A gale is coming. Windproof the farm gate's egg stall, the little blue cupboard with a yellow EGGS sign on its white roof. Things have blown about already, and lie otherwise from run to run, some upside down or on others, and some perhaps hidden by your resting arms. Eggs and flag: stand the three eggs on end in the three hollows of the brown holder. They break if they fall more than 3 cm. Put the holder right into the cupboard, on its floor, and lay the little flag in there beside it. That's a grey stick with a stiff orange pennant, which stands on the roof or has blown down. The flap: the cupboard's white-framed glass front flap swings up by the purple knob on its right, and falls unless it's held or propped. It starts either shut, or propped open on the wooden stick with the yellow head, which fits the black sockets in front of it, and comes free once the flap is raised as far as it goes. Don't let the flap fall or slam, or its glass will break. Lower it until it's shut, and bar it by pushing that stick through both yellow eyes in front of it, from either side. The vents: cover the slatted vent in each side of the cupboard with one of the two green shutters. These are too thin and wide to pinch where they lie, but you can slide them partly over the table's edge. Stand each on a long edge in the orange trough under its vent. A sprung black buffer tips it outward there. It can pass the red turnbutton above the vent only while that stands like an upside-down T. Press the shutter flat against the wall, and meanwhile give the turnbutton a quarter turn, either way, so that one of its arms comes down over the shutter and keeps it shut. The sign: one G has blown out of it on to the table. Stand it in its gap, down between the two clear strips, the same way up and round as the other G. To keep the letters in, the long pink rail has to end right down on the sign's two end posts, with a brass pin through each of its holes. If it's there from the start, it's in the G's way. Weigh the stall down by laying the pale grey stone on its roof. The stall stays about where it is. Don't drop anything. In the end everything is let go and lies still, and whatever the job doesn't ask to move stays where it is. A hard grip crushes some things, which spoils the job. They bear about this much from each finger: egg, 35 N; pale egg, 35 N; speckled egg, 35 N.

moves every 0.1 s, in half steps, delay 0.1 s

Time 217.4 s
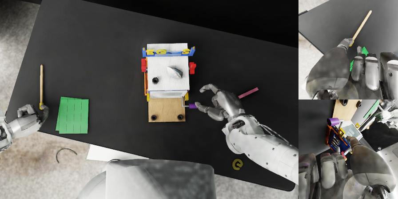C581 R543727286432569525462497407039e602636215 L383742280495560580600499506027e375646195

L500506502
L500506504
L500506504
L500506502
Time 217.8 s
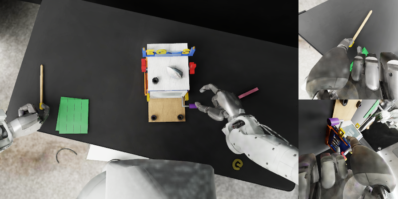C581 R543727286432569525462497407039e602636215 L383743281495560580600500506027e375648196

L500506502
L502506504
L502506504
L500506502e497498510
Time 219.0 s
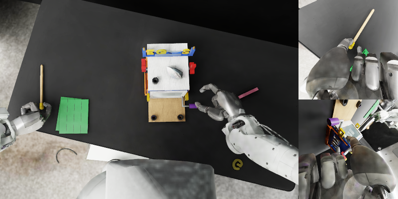C581 R543727286432569525462497407039e602636215 L384747283495560580600500506027e377650199

L500506502
L500506504
L502506504
L502504504
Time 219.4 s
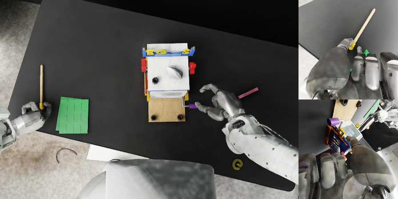C581 R543727286432569525462497407039e602636215 L384748284495560580600500506027e377652200

L500504502500498500500
L500506502
L500506504
L500506504e499498510
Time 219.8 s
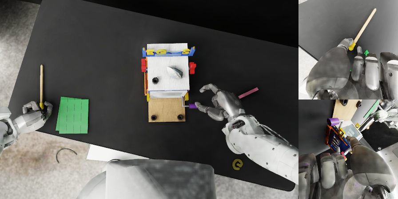C581 R543727286432569525462497407039e602636215 L384749284495560580600500507027e378653200

L500506502e499498510
hold
L500504500
L500504500
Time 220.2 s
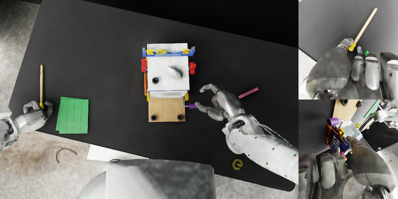C581 R543727286432569525462497407039e602636215 L384750285495560580600500507027e378653202

L500504500
L500504500
L500504500
hold
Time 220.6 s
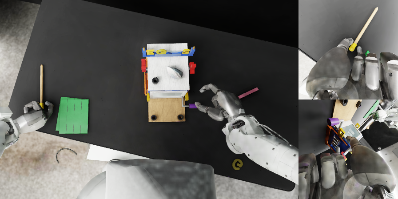C581 R543727286432569525462497407039e602636215 L384751285495560580600500507027e378654202

L500504500
L500506500
L500500500
hold
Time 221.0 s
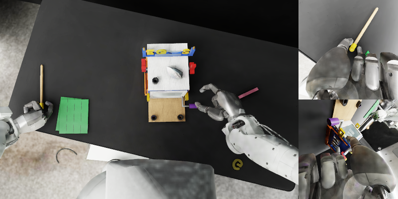C581 R543727286432569525462497407039e602636215 L384751285495560580600499507027e379654202

hold
hold
L500504500500500498486
L500504500500500498486
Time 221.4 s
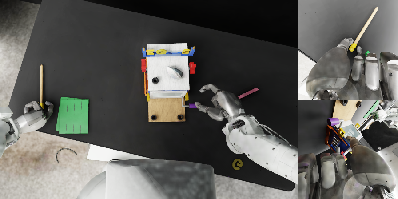C581 R543727286432569525462497407039e602636215 L384751285495560580600499507024e379654202

L498504500500500500480
L500506500500500500486
L500504500500500502490
L500500500500500500500
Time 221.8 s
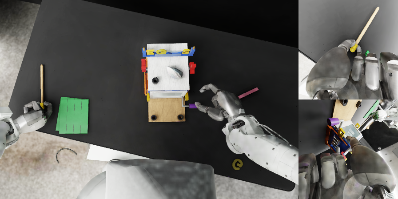C581 R543727286432569525462497407039e602636215 L384751285496560580600498507012e379654202

L500500500
L500502500500500500514
hold
L500500500500500500496
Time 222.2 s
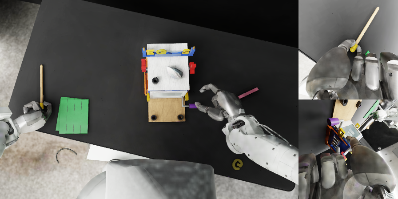C581 R543727286432569525462497407039e602636215 L384751284496560580600498507016e379654202

L500498500500500500488
L500498500500500500495
hold
hold
